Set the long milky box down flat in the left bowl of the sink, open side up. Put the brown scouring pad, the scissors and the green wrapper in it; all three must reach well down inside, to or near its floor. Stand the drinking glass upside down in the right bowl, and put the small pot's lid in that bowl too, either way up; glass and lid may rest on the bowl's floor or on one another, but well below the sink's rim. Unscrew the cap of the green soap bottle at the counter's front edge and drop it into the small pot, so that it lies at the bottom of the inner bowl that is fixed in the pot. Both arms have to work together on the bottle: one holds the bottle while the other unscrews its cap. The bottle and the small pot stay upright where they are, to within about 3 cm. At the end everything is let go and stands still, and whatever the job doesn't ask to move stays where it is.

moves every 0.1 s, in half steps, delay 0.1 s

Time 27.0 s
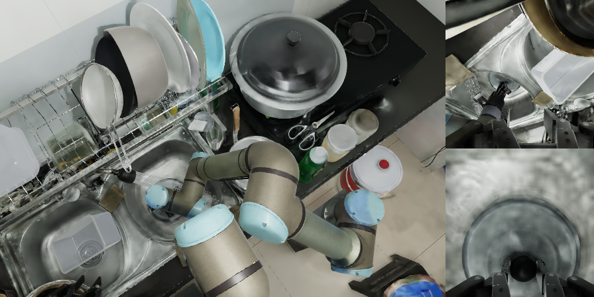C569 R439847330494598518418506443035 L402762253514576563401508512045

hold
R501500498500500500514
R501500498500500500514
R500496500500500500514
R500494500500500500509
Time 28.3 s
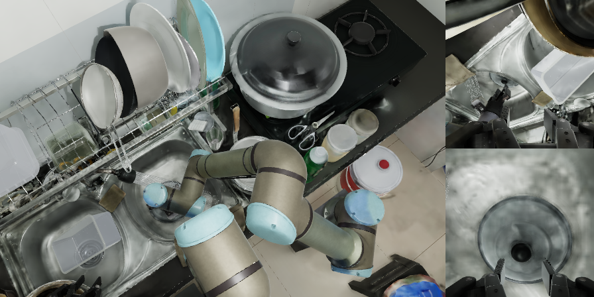C569 R439840329494598518418506443048 L402762253514576563401508512045

hold
hold
R508484498499500497500
R529444489497498494500
R562394476494496490500
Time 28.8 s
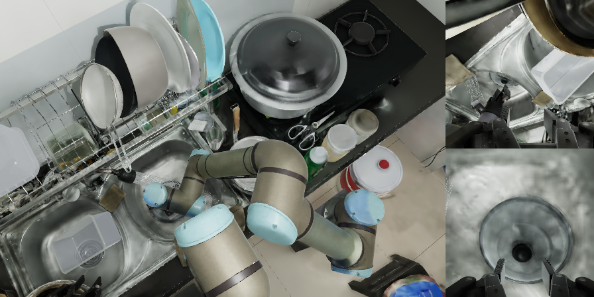C569 R440838329495598518418507443048 L402762253514576563401508512045

R600352463492494486500
R632332452489492482500
R657328445489492480500
R669342441489492480500
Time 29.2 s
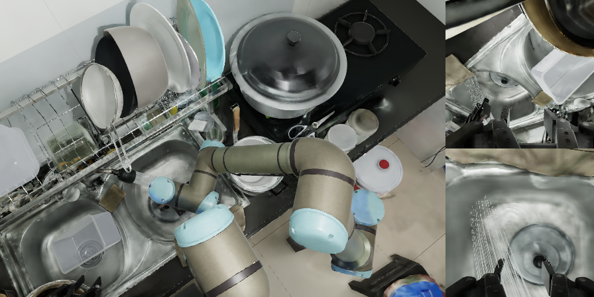C569 R459812322504599513422511439048 L402762253514576563401508512045

R662368444489494482500
R636402454492494486500
R591442470493496492500
R543476486
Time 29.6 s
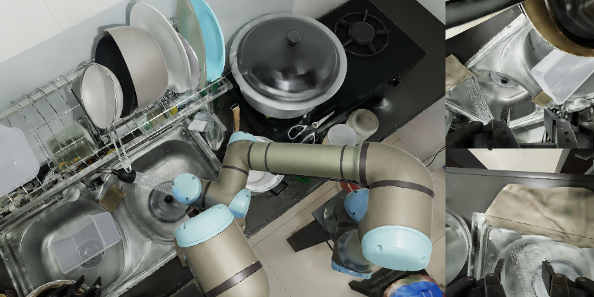C569 R486789313514599507426515435048 L402762253514576563401508512045

R512496495
hold
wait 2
R485470517503502506500
R453382565510504527500
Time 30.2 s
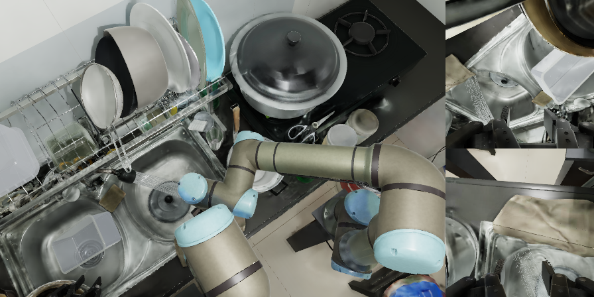C569 R489787312515599506426515435048 L402762253514576563401508512045

R426254628523508553500
R447298603517506542500
R474230621526508550500
R521146635538510562500
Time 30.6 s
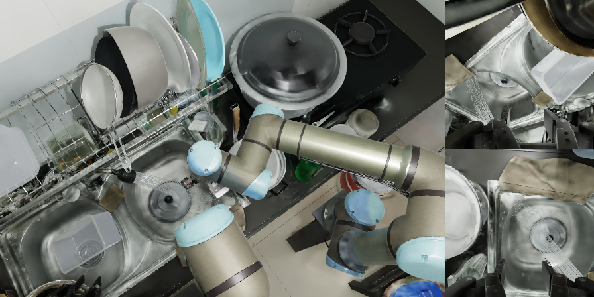C569 R480753329491598516421503438048 L402762253514576563401508512045

R524186618536510553500
R579188587539512548500
R621178559545514547500
R612214546539512544500
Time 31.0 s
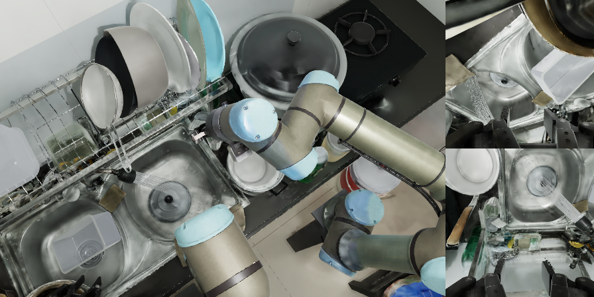C569 R487695349462583540419490443048 L402762253514576563401508512045

R607296511531510530500
R576368500521506519500
R566388499517506515500
R514476499
